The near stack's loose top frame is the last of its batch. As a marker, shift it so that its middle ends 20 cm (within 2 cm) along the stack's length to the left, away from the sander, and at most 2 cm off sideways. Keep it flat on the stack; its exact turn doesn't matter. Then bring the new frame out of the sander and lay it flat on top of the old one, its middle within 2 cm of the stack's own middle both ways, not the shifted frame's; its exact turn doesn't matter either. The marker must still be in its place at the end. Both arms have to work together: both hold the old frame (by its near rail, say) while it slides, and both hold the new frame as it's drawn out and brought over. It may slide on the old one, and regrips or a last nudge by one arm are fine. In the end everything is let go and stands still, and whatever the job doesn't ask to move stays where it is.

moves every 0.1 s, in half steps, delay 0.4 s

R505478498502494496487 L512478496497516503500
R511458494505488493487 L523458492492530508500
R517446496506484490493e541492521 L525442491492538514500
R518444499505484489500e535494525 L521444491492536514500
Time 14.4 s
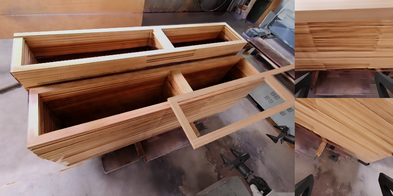C554 R790720352468561572567461563089e855711218 L676716306463535586592502539089e742709162 E500540

R519444506502484490500 L526448496489538511500
R517442507502482490500 L524446499489536511500
R523436523500480489500e549492575 L521442507490536513500
R519438523496476490500e542492587 L519438512492538514500
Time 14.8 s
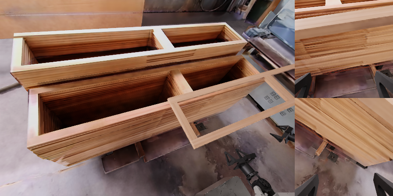C554 R791714350464562570560458568076e862710222 L680707306479536591598508520089e731707157 E500540

R519434538491476490500 L516440520491538511500
R518434545487474490500 L513444525489536511500
R521436559482472490500 L507448535489530511500
R523442570479470489500e533462659 L498456540489526511500
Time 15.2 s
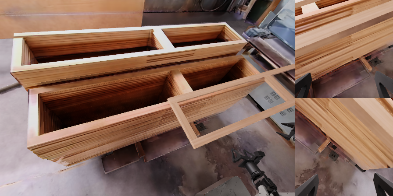C554 R794704351457566562547457578076e871708233 L686698306500542591599514493089e710704155 E500540

R523448579473470491500e517458661 L497468544491522507500
R519450588471472492500e514444664 L487476547491516507500
R519456595468472493500e520428669 L485484546491514505500e413464563
R520458602464472492500e525410673 L484486549491514505500e415460562
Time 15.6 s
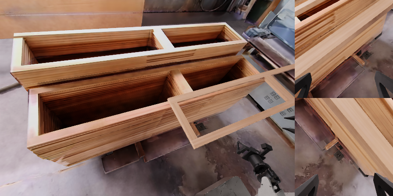C554 R795694357451574546530464589076e880704255 L690687311519549585593518469089e686700164 E500540

R519464584473478493500e528416635 L481492531493508506500
R520466591471478492500e523406636 L478494532493506506500
R524470599471480492500e517398635 L485504537490508502500
R522474583476486494500e518410607 L489504530492508503500
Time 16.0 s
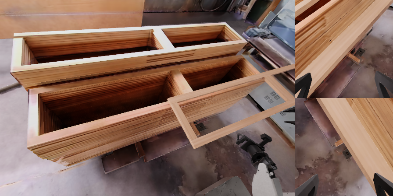C554 R797689369447582524513480597076e882696279 L690684321530555578587517454089e669696178 E500540

R522478587474486494500e509408608 L473494534496506505500e452464536
R524478597475484492500e493406610 L476504536491510505500e448458541
R520480582481488494500e495418589 L483504525492508503500
R519482588479488493500e483418593 L470496531496506505500
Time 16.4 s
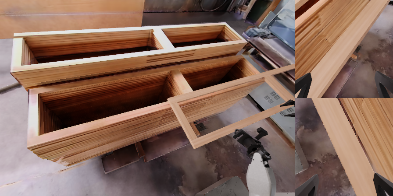C554 R797687378448585508503492600076e884686295 L688684327533559573584516449089e661692186 E500540

R521484600477488493500e468418597 L476504536493512506500
R518484586483492495500e473428580 L485510524494510504500e467466532
R519486595483492495500e461426583 L470498531495508507500e464460535
R519488604483492493500e448426587 L470504531491516507500
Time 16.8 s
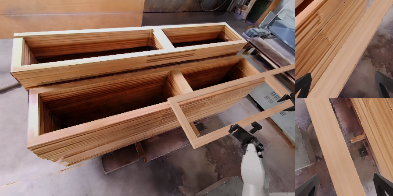C554 R798687388450587494495504600076e884676308 L685685333536563569581515444089e654686193 E500540

R517486588487494495500e459434572 L480504526493514506500
R515488593490494494500e447434573 L471498529495514507500
R514490601492494494500e436432575 L476506527491522507500
R509490582493496495500e448440561 L480506522493516506500
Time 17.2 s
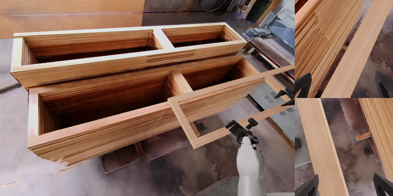C554 R800687399454587484491513599076e880667319 L683688338541567562575514436089e648681200 E500540

R507492586498498495500e444442557 L472498525494518508500
R510492591500500494500e437444556 L475504522490528509500
R509492588507502494500e441450547 L478508521489534511500
R503492580510502496500e449458539 L472500525492534510500
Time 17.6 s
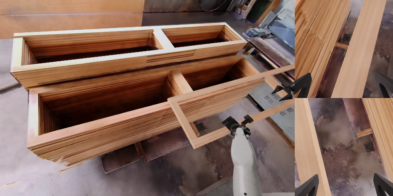C554 R802688411457588478488519597076e874659328 L681691342547572551565511425089e644675209 E500540

R500492561512502496500 L479494519492534508500
R501494544510502496500 L483494515492530508500
R503500525508502497500 L489496511495518507500
R499504519508502497500 L491498507496518505500
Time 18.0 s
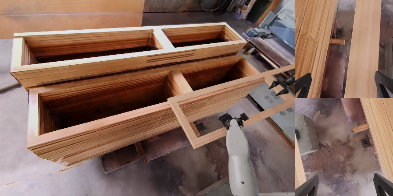C554 R805690426461590479489518598076e865651336 L678694345552578536547509412089e642670219 E500540

R505508519508502497500e507484503 L492502499494522504500
R506508518508502497500e509480504 L491504501493518506500e491470527
R508500512506502496500 L496498505497512503500e488468519
R510486517507504499500 L492490503497512503500
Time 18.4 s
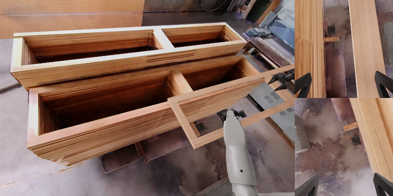C554 R805687435462592487491510599076e860647340 L675693347554581522529507405089e641666229 E500540

R512492518510504498500 L485488500496514505500
R509500515510502498500 L489496500496516505500
R510500513508502497500 L496500500496516505500e493472521
R507498509 L500502500497510503500e488470512
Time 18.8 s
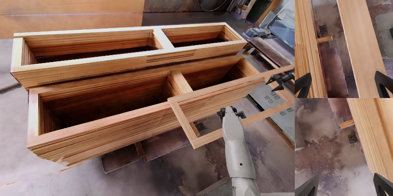C554 R805691437464593491492507599076e861646340 L676695347554583511516503401089e641662234 E500540

R505500504e508490501 L493492501
Re509490499 L486486503
R504498500 L488496497
R504490502 L495502496
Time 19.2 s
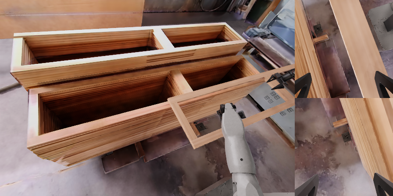C554 R806689441465594498495501600076e861645340 L675696346552585502504500400089e640659237 E500540

R504492502 L496502498
R504502500
hold
hold
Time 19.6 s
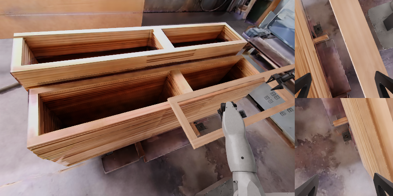C554 R806691440466594497495501600076e862644340 L674693347552586503504501400089e639657238 E500540

B505501502
B510502504
B514503506
B518504507
B519504507
B520504508
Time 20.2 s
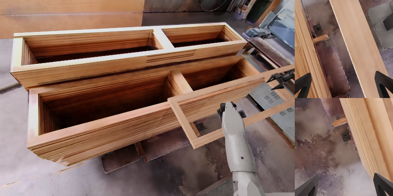C554 R806690441466594498495501600076e862644341 L674694347552586503504501400089e639657238 E500540

B520504508
B520504508
B520505508
B520505507
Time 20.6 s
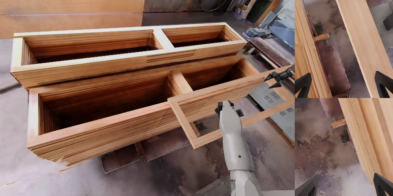C554 R801690445466594497494501600076e858644345 L670694349552586503506501400089e637657240 E500540

B520505507
B520504507
B520504508
B519504508
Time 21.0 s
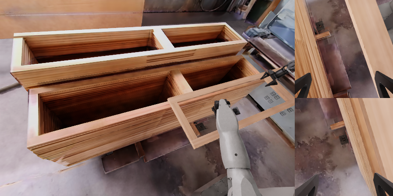C554 R795690449466594497492501600076e854644350 L665694352552586504507501400089e634657241 E500540

B519504508
B519505508
B520505507
B520505507
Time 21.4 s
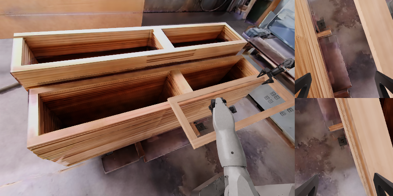C554 R788690454466594496490501600076e849644356 L660694354552586505509501400089e631657243 E500540

B520504508
B520504508
B520504508
B520504508
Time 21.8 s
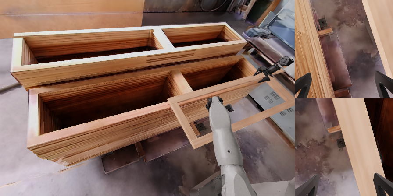C554 R782690458466594496489501599076e844644361 L656694356551586506511501401089e628657245 E500540

B520504507
B520504507
B520505508
B520505508
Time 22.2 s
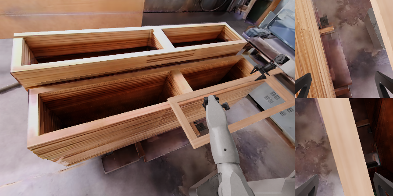C554 R775690462466594495487501599076e839644366 L651694358551586507512501401089e625657246 E500540

B520505508
B520504508
B520504507
B520504507
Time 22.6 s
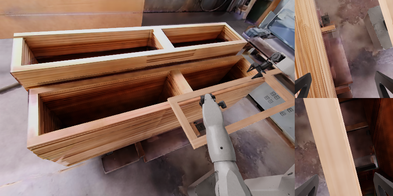C554 R769690466466594494485501599076e834644371 L646694360551586508514501401089e622657248 E500540

B520504507
B520504508
B519504508
B519504508
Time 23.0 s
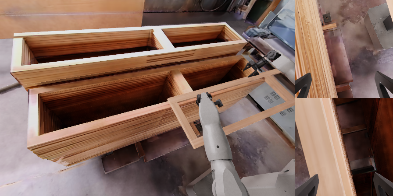C554 R762690470466594494484501599076e828644376 L641694362551586509515501401089e619657250 E500540

B519504508
B520505507
B520505507
B520505508
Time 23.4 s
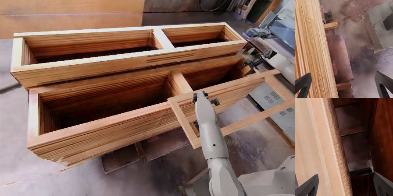C554 R755690474466594493482501598076e823644381 L636694364551586509517501401089e616657251 E500540

B520504508
B520504508
B520504508
B520504507
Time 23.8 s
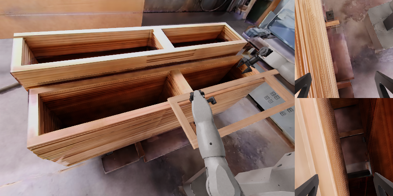C554 R748690477466594493480501598076e818644386 L631694366551586510519501402089e612657253 E500540

B520504507
B520504507
B520504508
B520504508
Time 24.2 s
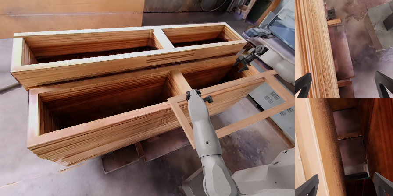C554 R740690482466594492479501598076e812644392 L625694367551586511521501402089e609657254 E500540

B520504508
B520504508
B520504507
B520504507
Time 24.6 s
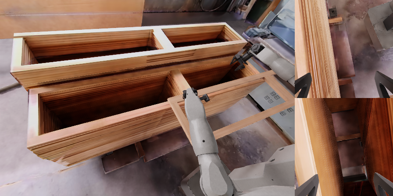C554 R734690485467594492477501597076e807644396 L621694369550586512522501402089e606657255 E500540

B520505508
B520505508
B520505508
B520504508
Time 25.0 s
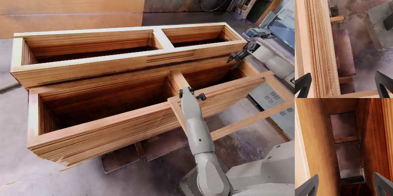C554 R727690488467594491476501597076e801644400 L615694370550586513524501403089e603657257 E500540

B520504507
B520504507
B520504508
B520504508
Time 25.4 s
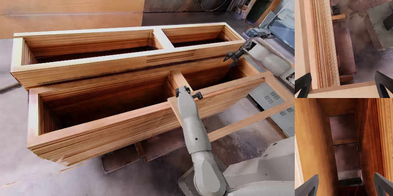C554 R720690491467594491474501597076e795644405 L610694372550586514525501403089e599657258 E500540

B520504508
B520504508
B520504507
B520504507
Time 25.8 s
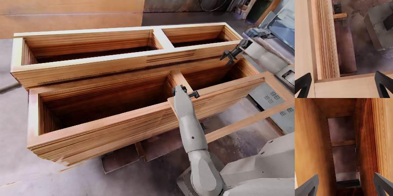C554 R713690494467594490472501596076e790644409 L605694373550586514527501404089e596657259 E500540

B520504508
B520504508
B520504508
B520504508
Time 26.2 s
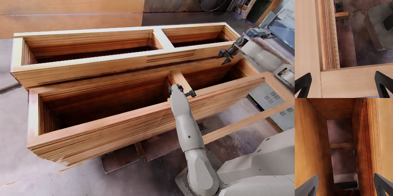C554 R705690498467594489471501596076e784644414 L600694374550586515528501404089e593657260 E500540

B520504507
B520504507
B520504508
B519504507
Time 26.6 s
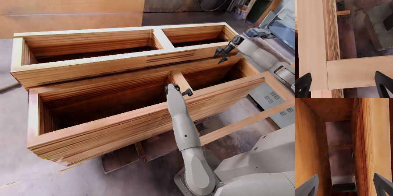C554 R698690500467594489469501595076e778644418 L595694376549586516530501405089e590657261 E500540

B519504508
B520504508
B520504508
B520504508
